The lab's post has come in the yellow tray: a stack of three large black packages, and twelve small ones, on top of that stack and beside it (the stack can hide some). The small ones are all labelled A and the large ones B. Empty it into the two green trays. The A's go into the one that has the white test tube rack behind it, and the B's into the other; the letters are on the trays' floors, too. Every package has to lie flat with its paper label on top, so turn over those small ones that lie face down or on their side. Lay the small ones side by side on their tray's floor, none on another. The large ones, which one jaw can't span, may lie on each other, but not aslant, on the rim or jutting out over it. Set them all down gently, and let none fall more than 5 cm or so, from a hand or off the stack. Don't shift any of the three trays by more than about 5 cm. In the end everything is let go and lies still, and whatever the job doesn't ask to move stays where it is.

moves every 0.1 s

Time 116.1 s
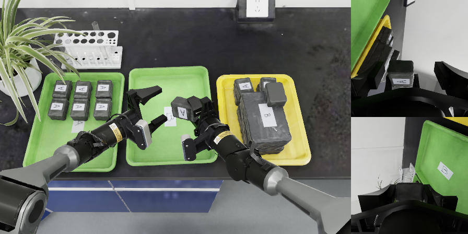C561 R511672350454537581513593465053 L492671354578515561490407536084

R504486507507504504490 L512493493504507497500
R504489506506503503490 L512494493504506497500
R503492504504502502490 L511496494503506497500
R501497502 L511498495503505497500
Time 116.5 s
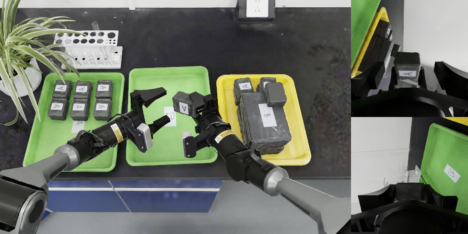C561 R512669352455531584509595470053 L495669351582513556493405531084

L510499495502505497500
L508499497501504496500
L506499499499502496500
L504500500498501495500
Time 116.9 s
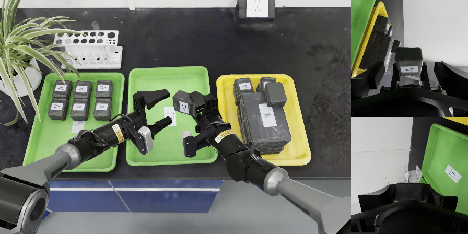C561 R512668352455530584509595471053 L497668350584511553495404528084

L503500501498500495500
L502500501498499495500
L502500502497499496500
L501500502498499496500
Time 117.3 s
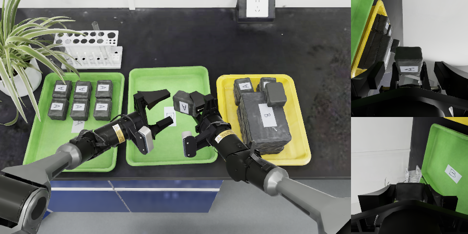C561 R512668352455530584509595471053 L497668350584510553494404528084

L501501501498499497500
hold
hold
hold
